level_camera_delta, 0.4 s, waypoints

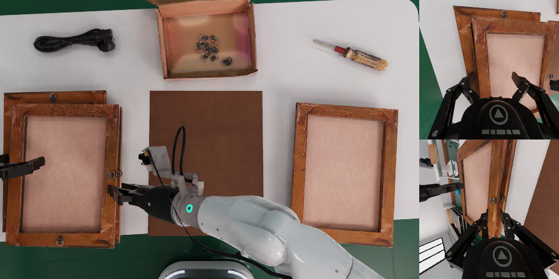R -209 779 -62, -72 68 10, 69 72 8, 32. L -431 790 9, 26 93 25, 97 -25 -7, 100. Camera 856, 1 100 7, 100 -1 0

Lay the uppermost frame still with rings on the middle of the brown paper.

R481498500500500502499 L518504499500501498501
